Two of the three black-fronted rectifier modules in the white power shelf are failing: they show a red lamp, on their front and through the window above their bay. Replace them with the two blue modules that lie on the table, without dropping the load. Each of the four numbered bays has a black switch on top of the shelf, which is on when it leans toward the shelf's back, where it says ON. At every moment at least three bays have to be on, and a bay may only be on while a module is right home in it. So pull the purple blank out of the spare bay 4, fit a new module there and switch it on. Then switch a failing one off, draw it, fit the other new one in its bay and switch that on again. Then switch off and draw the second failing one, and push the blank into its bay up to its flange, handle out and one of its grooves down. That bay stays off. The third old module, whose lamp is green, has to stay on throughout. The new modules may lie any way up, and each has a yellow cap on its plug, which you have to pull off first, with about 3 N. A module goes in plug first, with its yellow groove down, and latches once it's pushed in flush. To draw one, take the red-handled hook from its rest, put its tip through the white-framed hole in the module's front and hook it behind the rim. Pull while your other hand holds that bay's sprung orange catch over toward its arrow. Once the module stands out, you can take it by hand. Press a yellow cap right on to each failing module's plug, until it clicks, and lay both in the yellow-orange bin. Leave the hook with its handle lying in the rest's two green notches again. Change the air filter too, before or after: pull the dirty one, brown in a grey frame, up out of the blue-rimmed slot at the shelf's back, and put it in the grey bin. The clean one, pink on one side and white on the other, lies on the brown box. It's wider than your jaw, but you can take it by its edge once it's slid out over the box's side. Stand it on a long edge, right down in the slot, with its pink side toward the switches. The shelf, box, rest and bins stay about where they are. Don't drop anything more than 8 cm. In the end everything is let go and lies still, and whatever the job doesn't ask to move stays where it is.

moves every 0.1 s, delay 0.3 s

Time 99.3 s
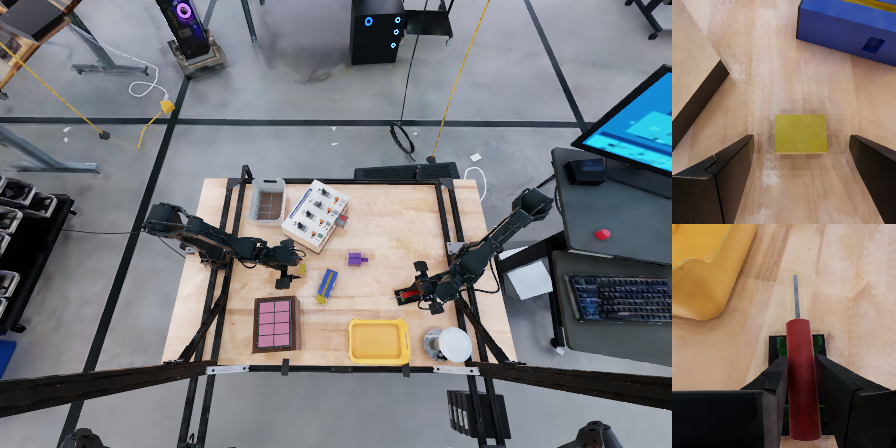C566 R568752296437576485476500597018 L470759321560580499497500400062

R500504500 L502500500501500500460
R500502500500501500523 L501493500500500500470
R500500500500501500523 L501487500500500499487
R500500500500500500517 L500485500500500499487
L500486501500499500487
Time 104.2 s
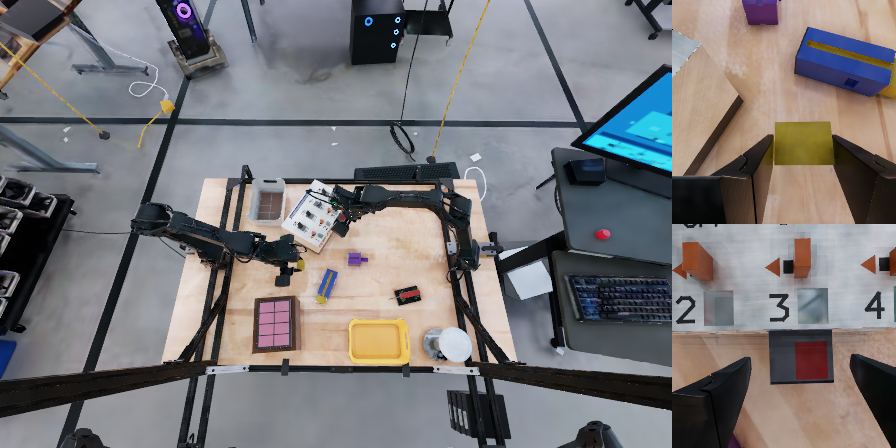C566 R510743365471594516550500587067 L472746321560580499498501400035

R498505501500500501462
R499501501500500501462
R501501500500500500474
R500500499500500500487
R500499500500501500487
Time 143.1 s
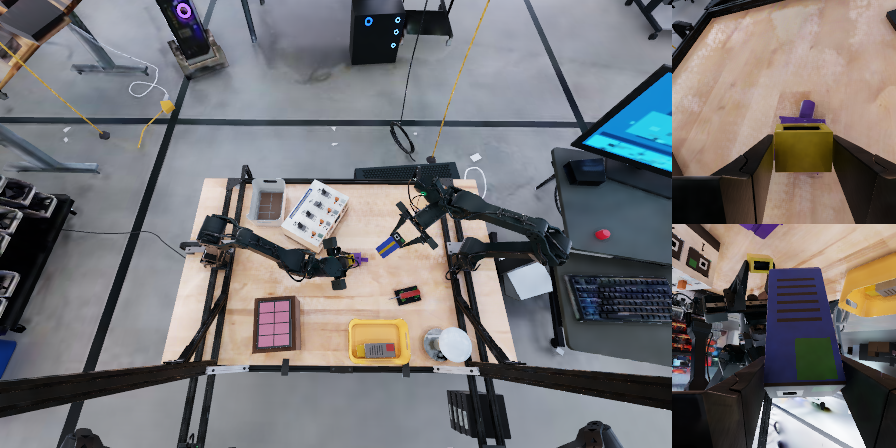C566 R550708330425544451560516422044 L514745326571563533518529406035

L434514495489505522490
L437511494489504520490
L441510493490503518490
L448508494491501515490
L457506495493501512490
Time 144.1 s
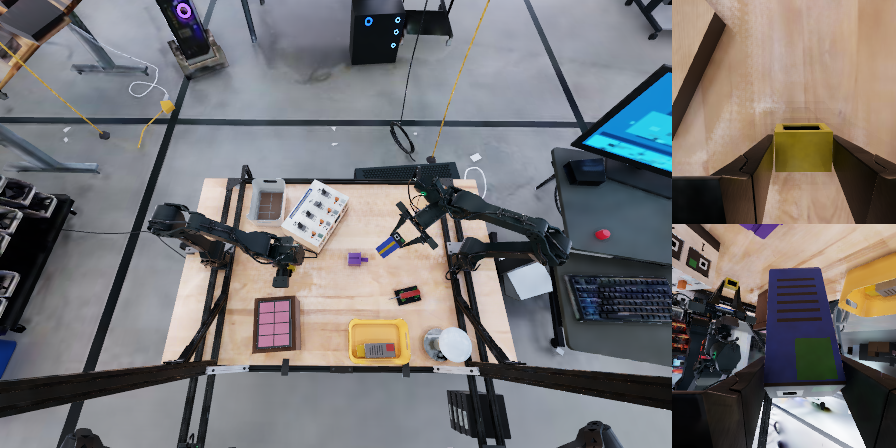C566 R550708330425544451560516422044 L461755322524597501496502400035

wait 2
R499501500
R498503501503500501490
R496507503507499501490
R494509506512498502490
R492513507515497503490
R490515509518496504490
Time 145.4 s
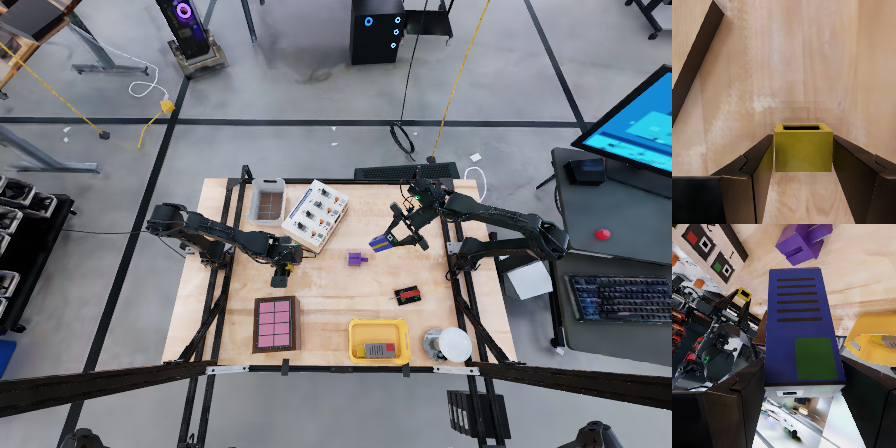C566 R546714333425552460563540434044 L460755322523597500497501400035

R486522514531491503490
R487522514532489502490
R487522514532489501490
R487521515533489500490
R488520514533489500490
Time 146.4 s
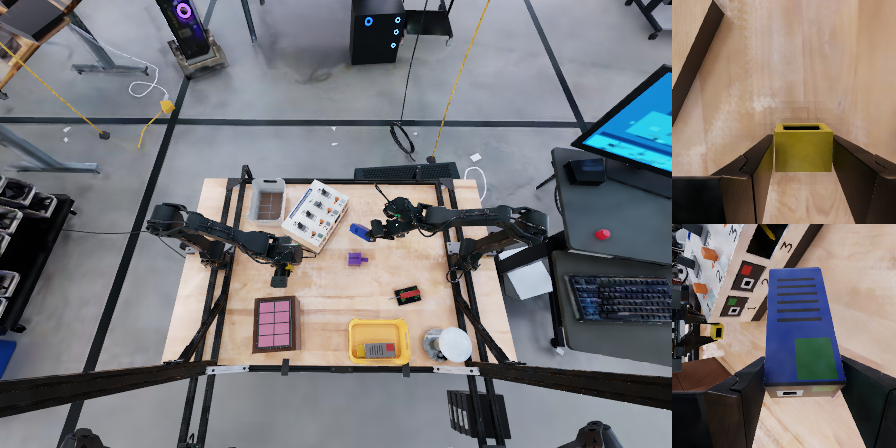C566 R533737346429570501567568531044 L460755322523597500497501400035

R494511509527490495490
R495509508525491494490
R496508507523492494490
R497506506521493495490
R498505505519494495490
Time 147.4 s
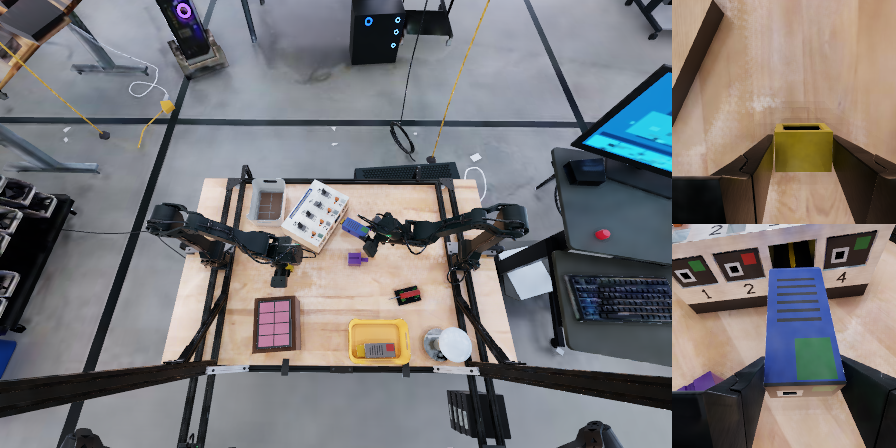C566 R528746353434566536552506585044 L460755322523597500497501400035

hold
hold
hold
hold
hold
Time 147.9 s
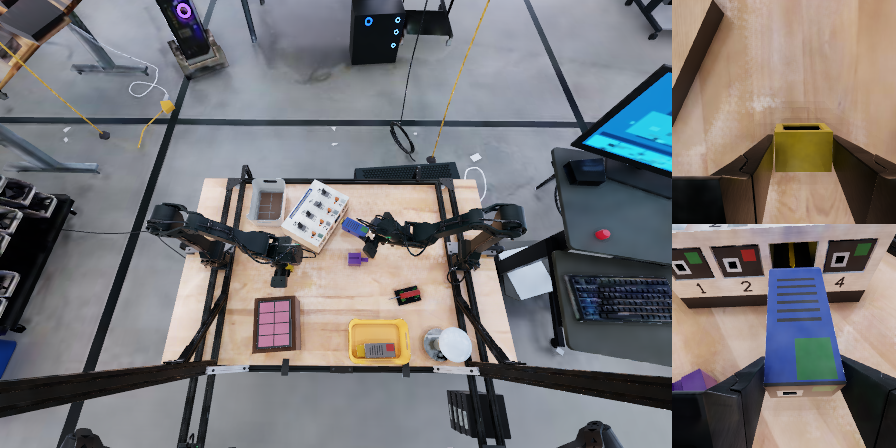C566 R528747354434565539551501586044 L460755322523597500497501400035

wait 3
L500506500
L500512500500500499490
L499516500
L499510500
L500507501
L500507501
L500506500
L499504500
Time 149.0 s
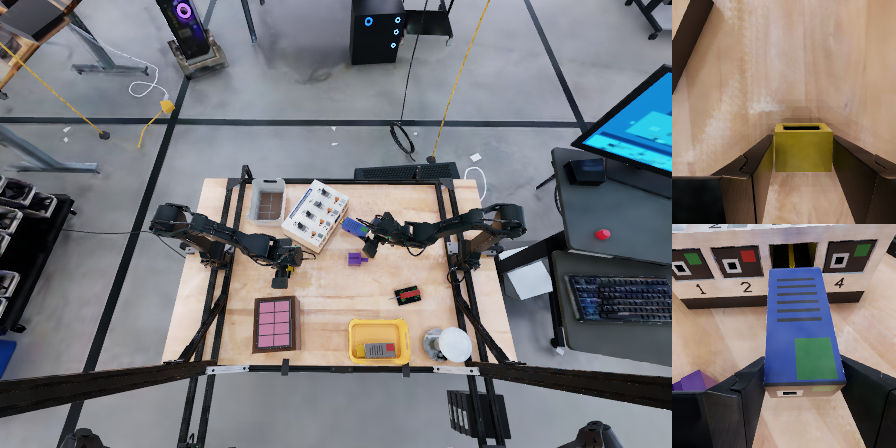C566 R528747354434565539551500586044 L460759321524597500496501400035

L500502500500500499523
L499501501500500500523
L499501501500500500518
hold
hold
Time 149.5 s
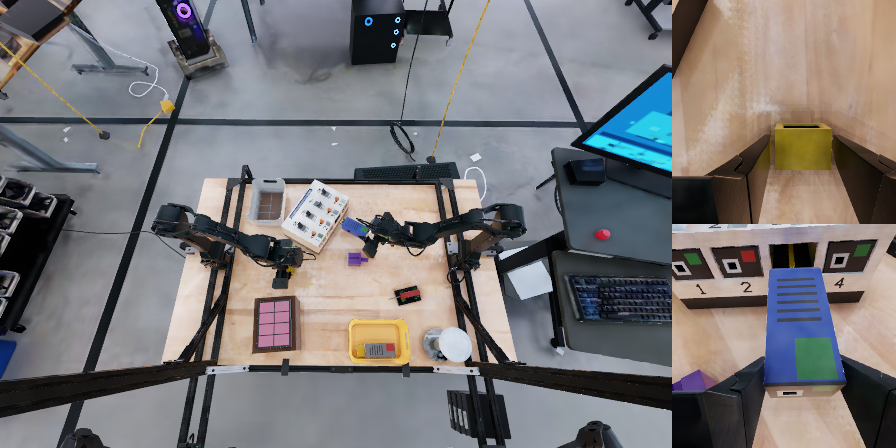C566 R528747354434565539551500586044 L460761321525597500497501400046

hold
hold
L501484499
L500468500
L500455500500500500460
L498450500500500501460
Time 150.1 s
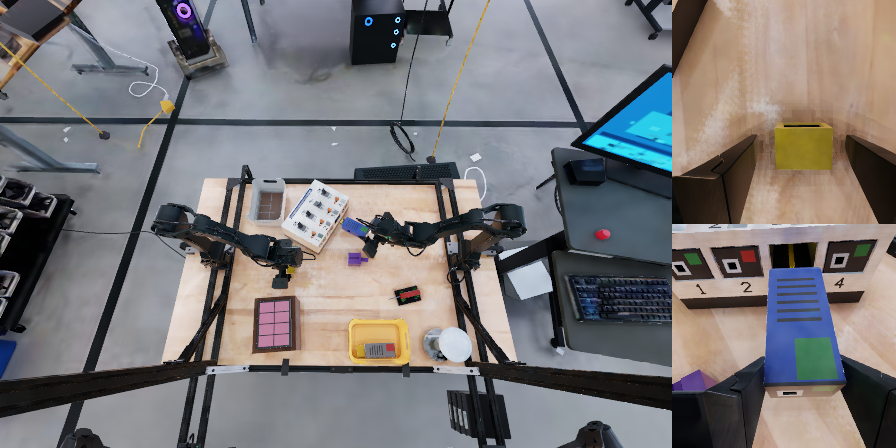C566 R528747354434565539551500586044 L460760321525597500497501400057

L500468501500500500460
L499490500500500500474
L499501501500500500488
hold
hold
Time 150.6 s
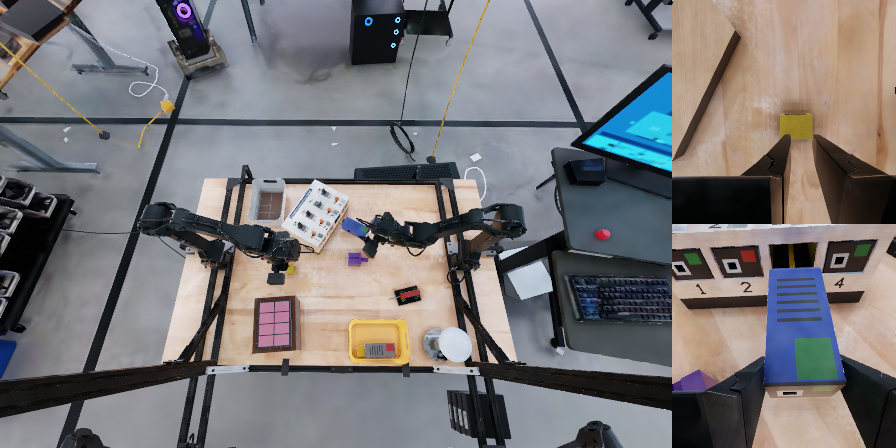C566 R528747354434565539551500586044 L460743321525597500497501400006

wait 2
R498500501
R497500502
R496499503
R496499503
R496500503501500500490
R496500502
R496499503
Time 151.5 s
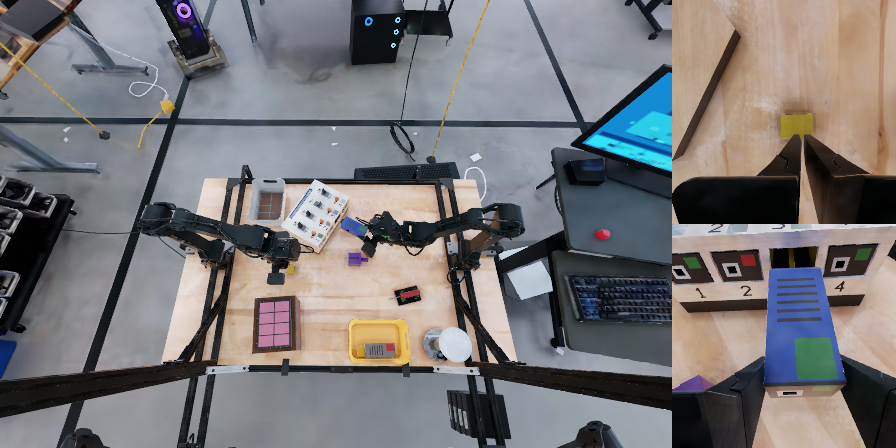C566 R527746355434564539551500586044 L460743322525597500496501400000

R496500502
R496500502
R496500502
R496501503
R496501503
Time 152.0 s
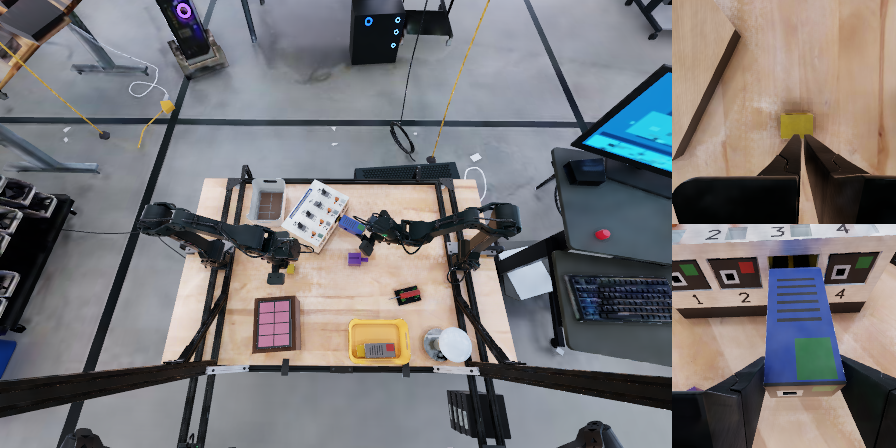C566 R525746356434564540551500586044 L460743322525597500497501400000

R496500502
R496500502
R496499502
R496501503
R496501502
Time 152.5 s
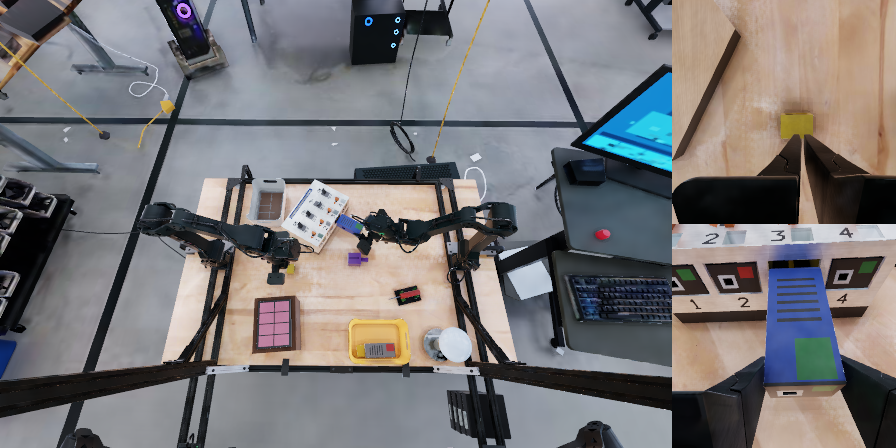C566 R523746357434564540551500586044 L460743322525597500497501400000

R496500503
R496499503
R495499503
R495499502
R497500501
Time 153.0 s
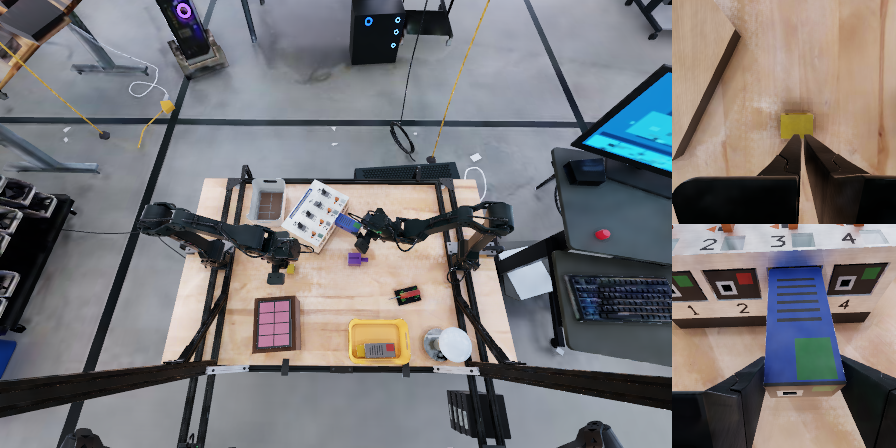C566 R521747358434564539551500586044 L460743322525597500497501400000

hold
hold
hold
hold
hold
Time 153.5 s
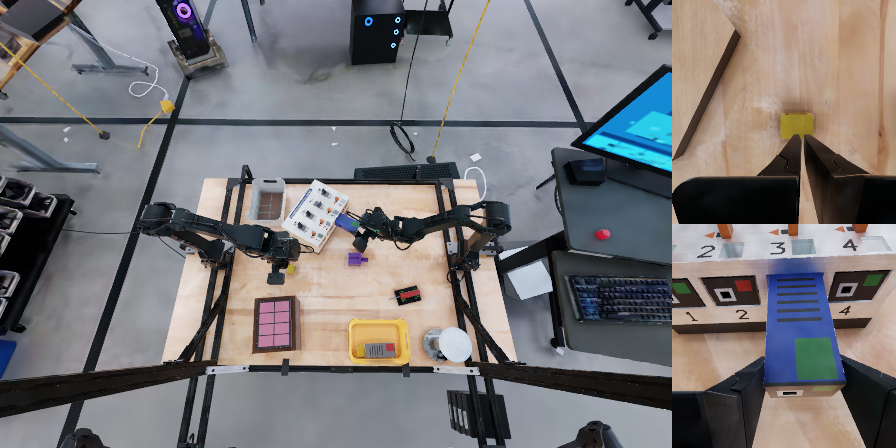C566 R520746359434564539551500586044 L460743322525597500497501400000

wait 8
R495500503
R491501506
R488499509
R487498508
R492499505
R492500505
R490499506
R487498508
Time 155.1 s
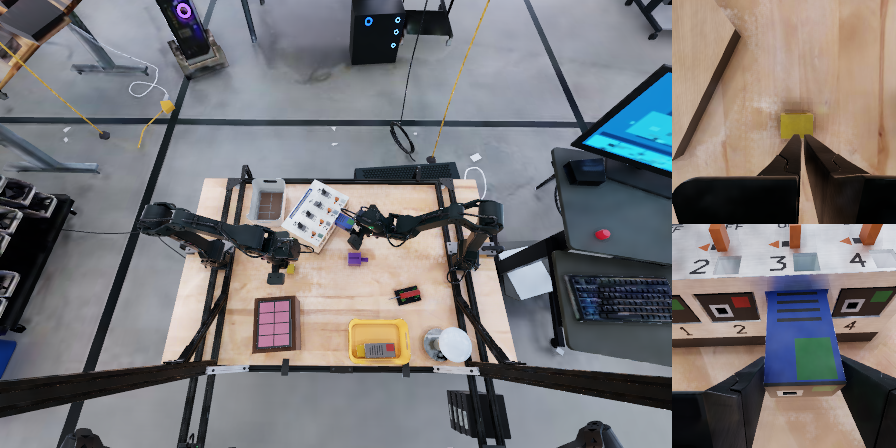C566 R515746362434564539551500586044 L460743322525597500496501400000

R487499507
R491499505
R494499504
R494499503
R495500503
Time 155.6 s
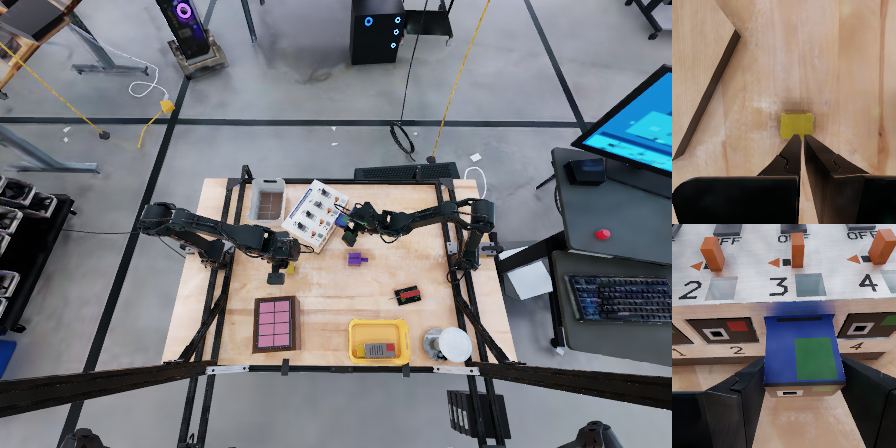C566 R510746365434564539551500586044 L460743322525597500496501400000

R497500502
R499499501501500500514
R500500500500500500510
R500500501500500500508
hold
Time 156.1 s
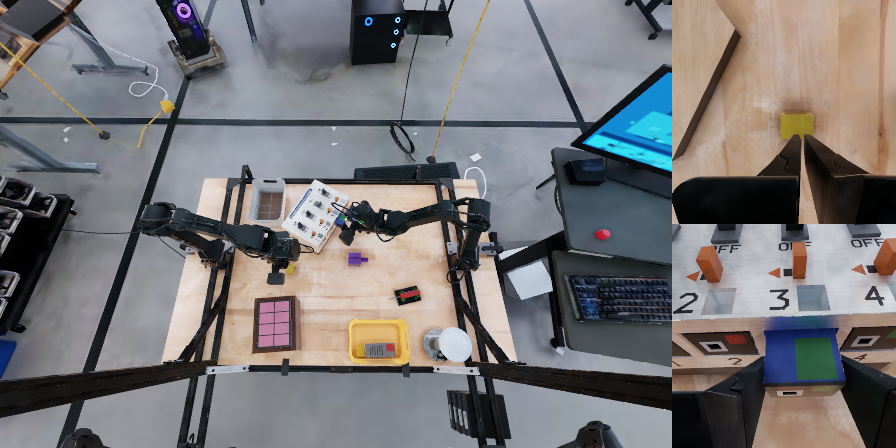C566 R508746366434564539551500586045 L460743322525597500496501400000

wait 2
R505501497
R511500495
R513502493
R512501493
R511501494
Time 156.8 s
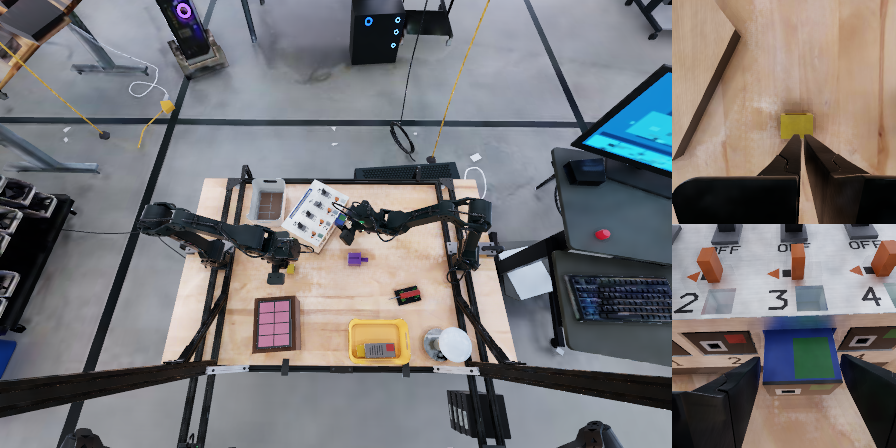C566 R509746366434564539551499586054 L460743322525597500496501400000

R510501495
R507500496
R504500497499500500460
R501500499499500500460
R500501499500500500460
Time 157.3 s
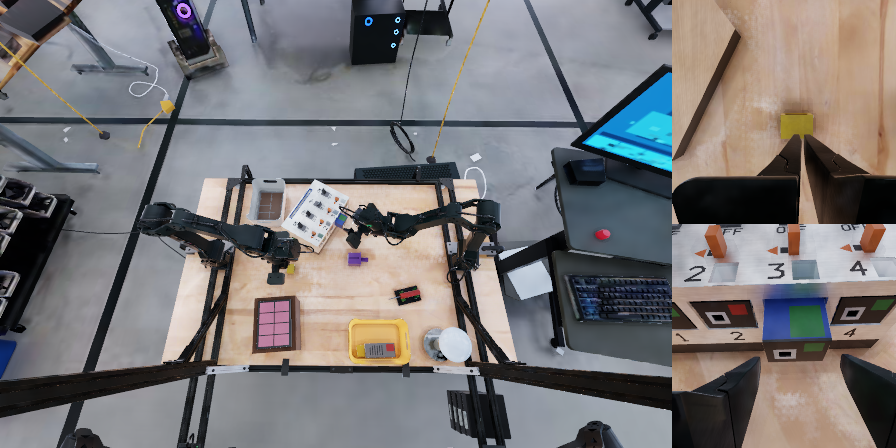C566 R514746363434564539551499586054 L460743322525597500497501400000

R500500500500500500478
R501500500500500500493
hold
hold
hold
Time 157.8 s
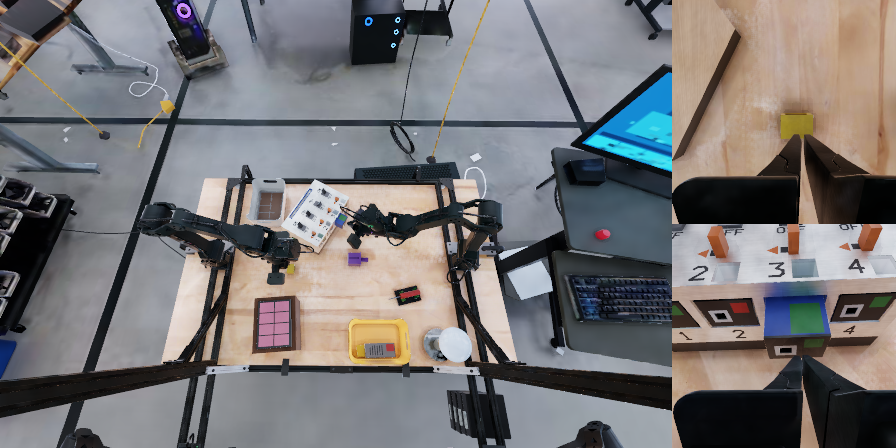C566 R515746363434564539551500586000 L460743322525597500497501400000

R497500502
R494500503
R493500504
R494500503
R495500503
R495499503
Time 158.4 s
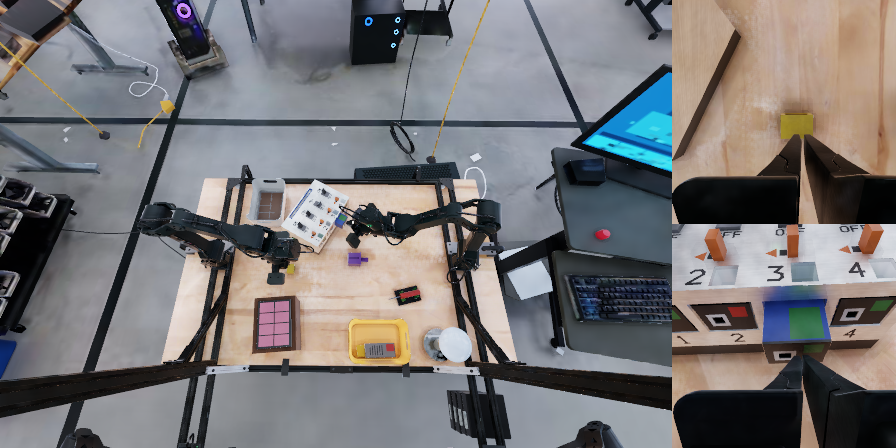C566 R514746363434564539551500586000 L460743322525597500496501400000

R495499502
R496499503
R496499502
R495500502
R495499502
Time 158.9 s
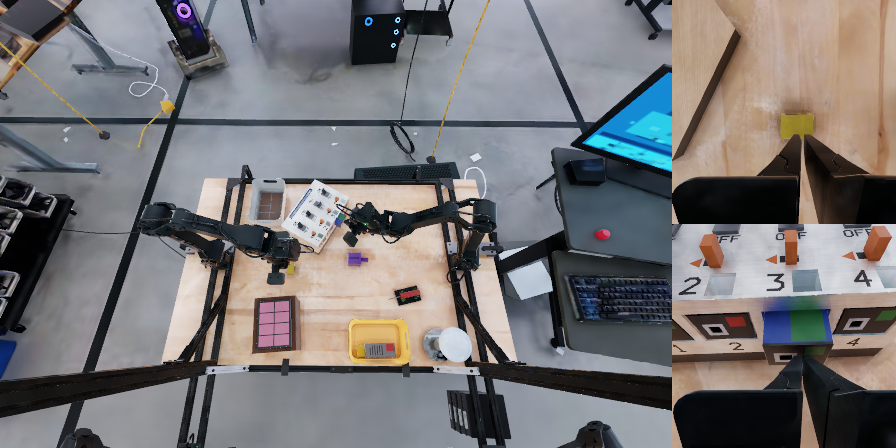C566 R511746365434564539551500586000 L460743322525597500496501400000

R496499503
R495500502
R495499502
R495499502
R497499502
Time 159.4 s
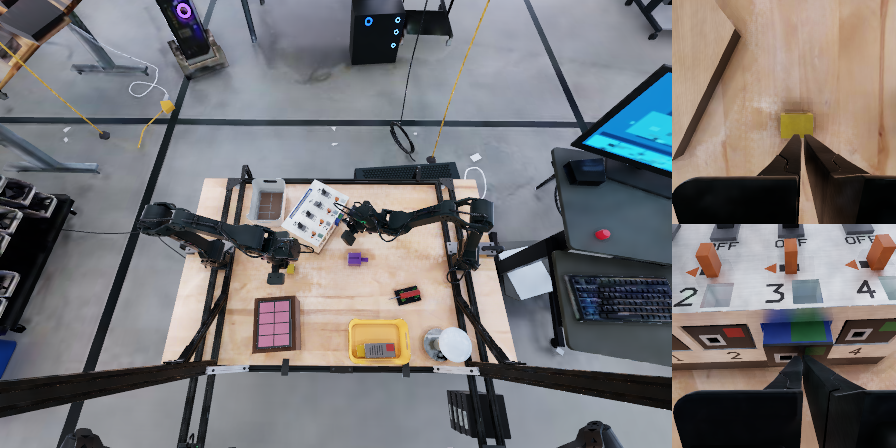C566 R509746366434564539551500586000 L460743322525597500496501400000

hold
hold
hold
hold
hold
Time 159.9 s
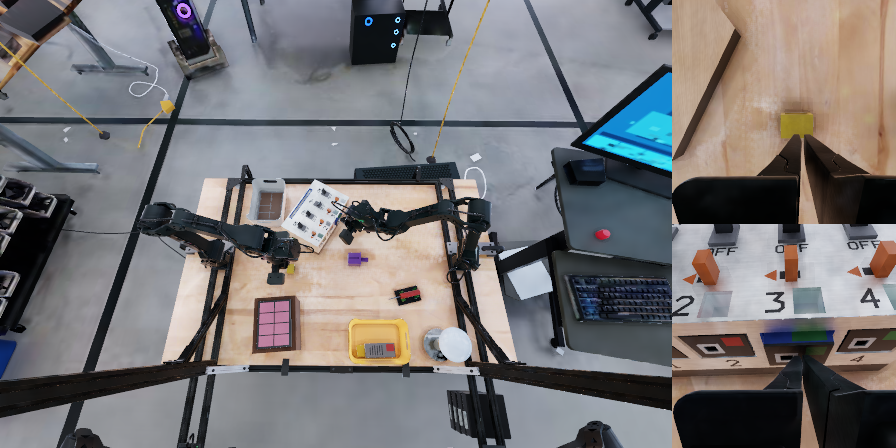C566 R508746367434564539551500586000 L460743322525597500496501400000

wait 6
R498500500
R497500502
R496499503
R498500502
R497498502
R495499502
R495500503
R497499502
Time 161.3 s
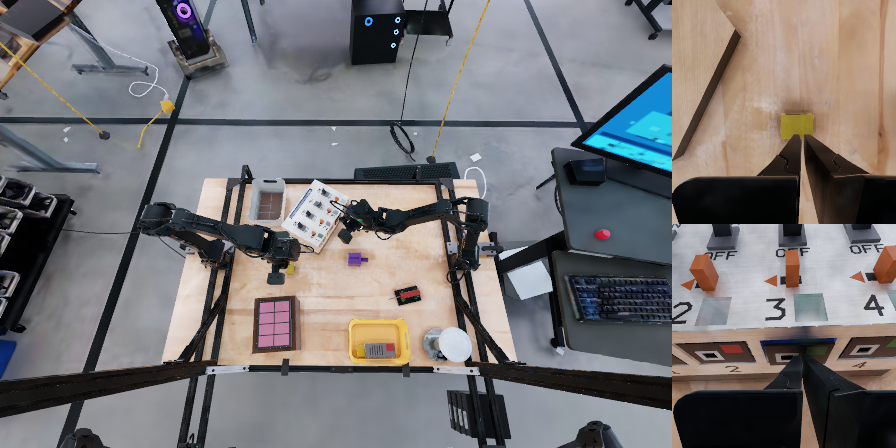C566 R507746367434564539551500586000 L460743322525597500496501400000

R499499502
R500500500
R500500500
hold
hold
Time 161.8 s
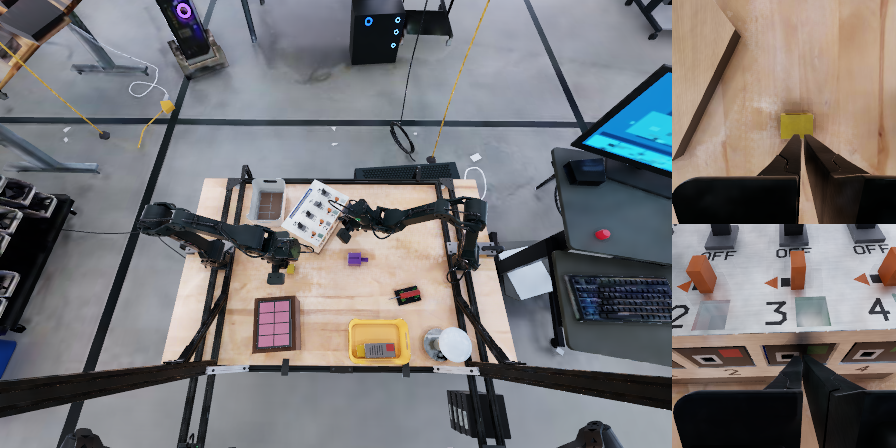C566 R506747368435565539551500586000 L460743322525597500496501400000

R503499499
R506498496
R508498496
R507499496
R506499497
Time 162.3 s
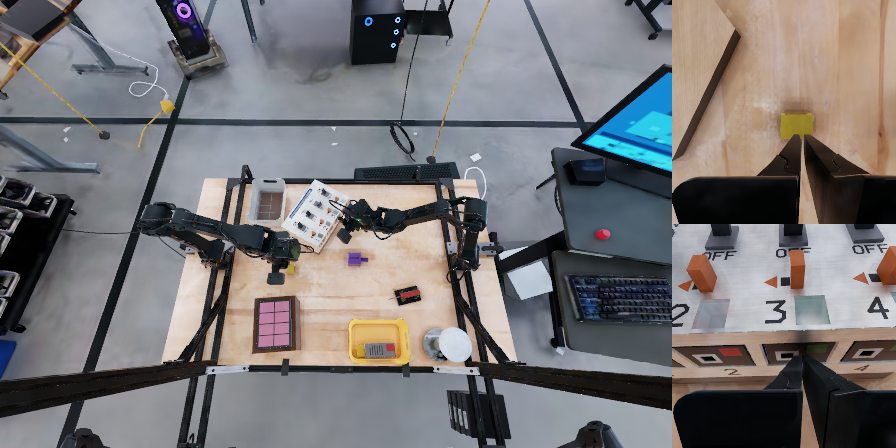C566 R506747368434564539551500586000 L460743322525597500496501400000

R503487498500500500540
R502476499500500499540
R500481500500500500540
R500494501500500500523
R500501500500500500509
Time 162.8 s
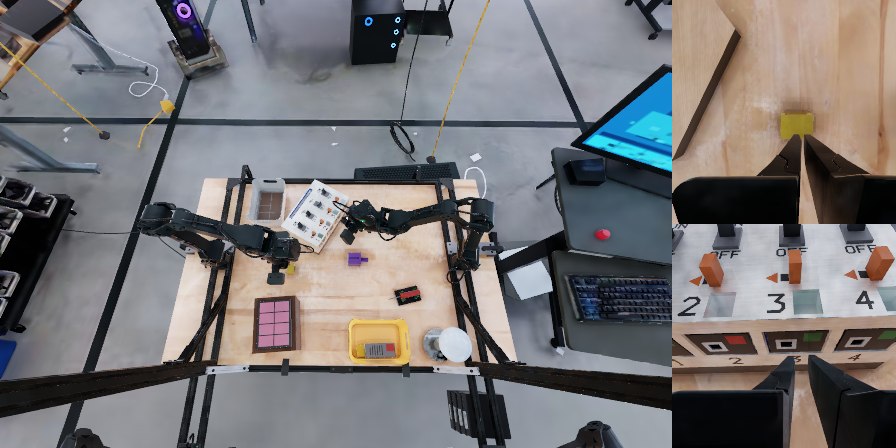C566 R509743366434564539551500586019 L460743322525597500496501400000

hold
hold
hold
hold
hold
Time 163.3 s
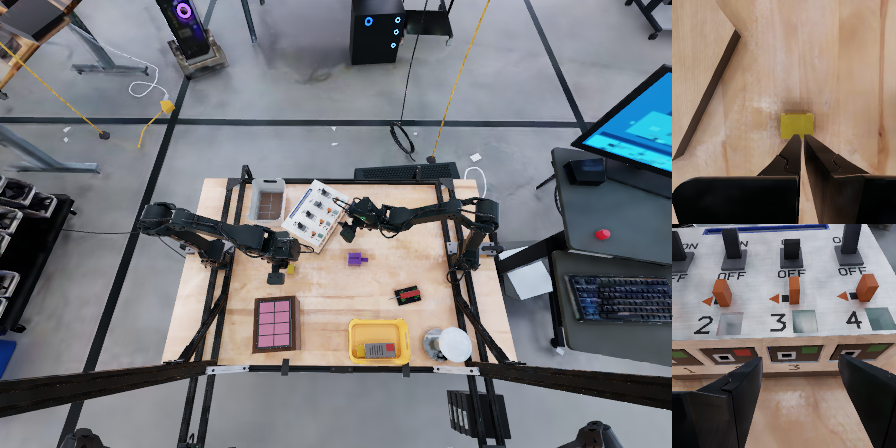C566 R509740366434564539551500586051 L460743322525597500496501400000

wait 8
R501499495500499500500
R503496481499497499500
R508493461498494499500
R514491444498491498500
R523492433498488497500
R532492426498486497500
R543494423498485496500
R552497425498483496500
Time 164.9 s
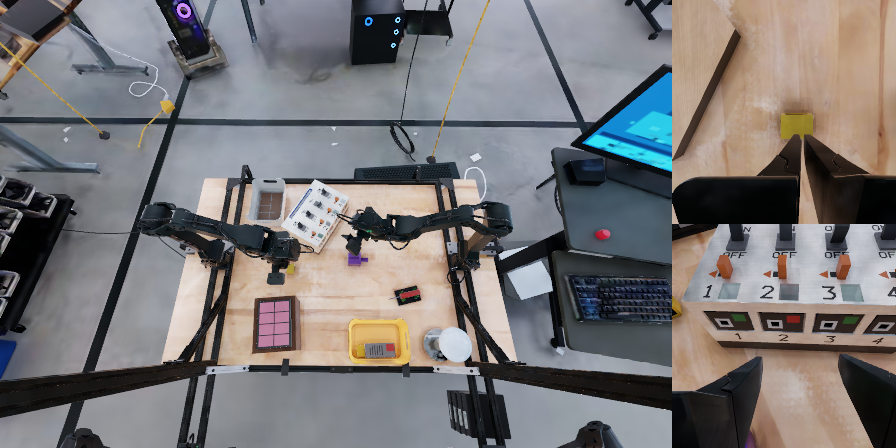C566 R513737349432567531542501591051 L460743322525597500496501400000

R559501432498482496500
R565507441499482495500
R566510453500483495500
R564513463500483496500
R559515475501484497500
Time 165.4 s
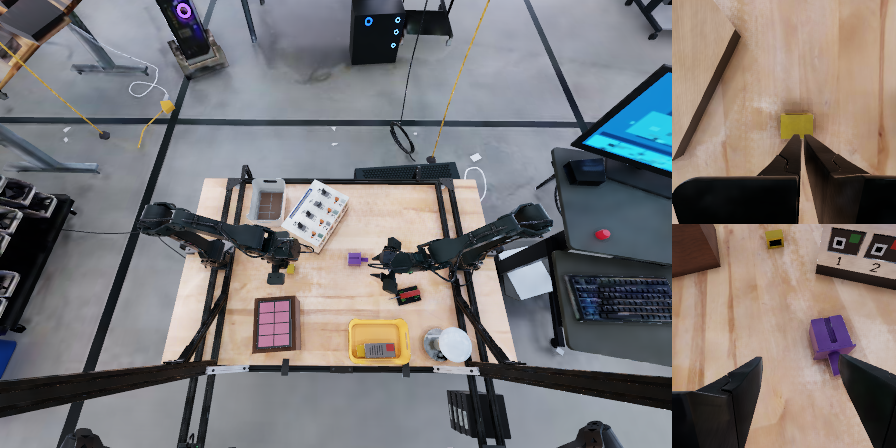C566 R537735313431572509514502599051 L460743322525597500496501400000

R552516482501485497500
R544517489501488497500
R534515494501490498500
R524511497501492499500
R514507499501495500500
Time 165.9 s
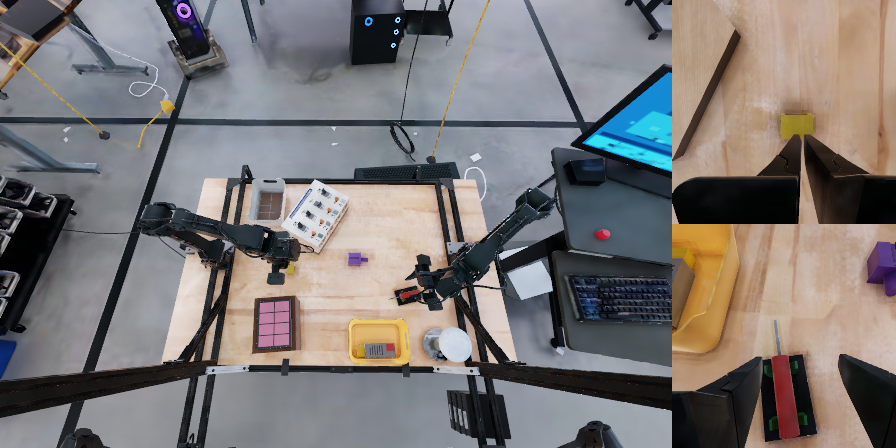C566 R567741298436576491486501599051 L460743322525597500496501400000

R505503500
hold
hold
hold
hold
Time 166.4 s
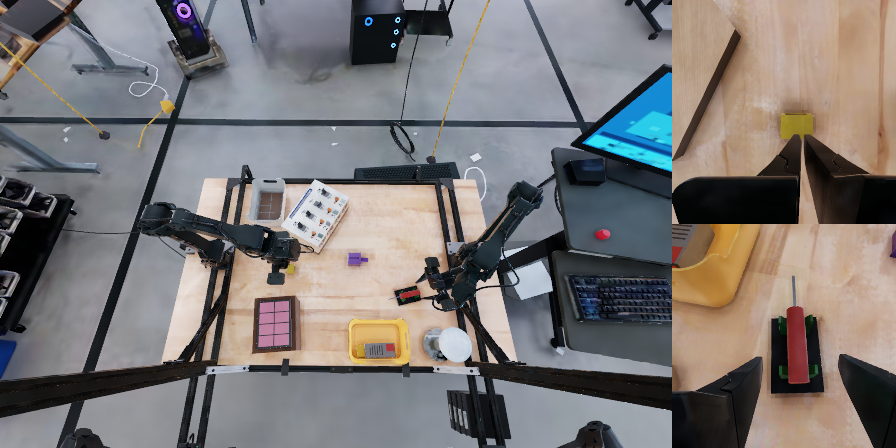C566 R576745297438577486477500597051 L460743322525597500496501400000

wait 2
R496504499 L501496500
R493509498 L501493500
R490511498 L500491500
R491512497 L499492500
R490511498 L499492500
R490511498 L500491500
